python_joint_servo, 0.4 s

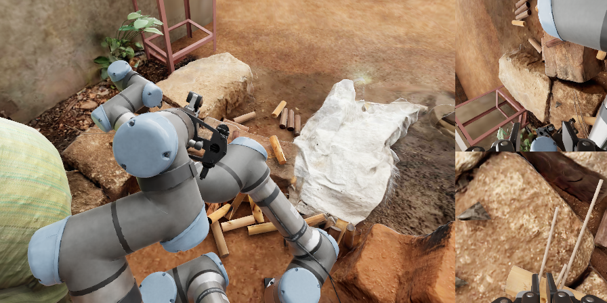R joints -39 -143 -29 -100 81 128, 654 312 228, 10 -13 -99, -97 -23 -7, 11. L joints -68 -46 -95 -86 69 130, 316 91 628, 73 -10 -68, -59 40 -70, 46. Camera -103 31 1100, 57 -4 -82, -3 -100 3
right.servo_j([-0.681, -2.489, -0.507, -1.745, 1.409, 2.227])
right.gripper.move(0.011)
left.servo_j([-1.187, -0.795, -1.653, -1.504, 1.204, 2.261])
left.gripper.move(0.046)

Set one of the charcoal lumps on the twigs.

right.servo_j([-0.729, -2.458, -0.544, -1.719, 1.409, 2.229])
right.gripper.move(0.010)
left.gripper.move(0.047)
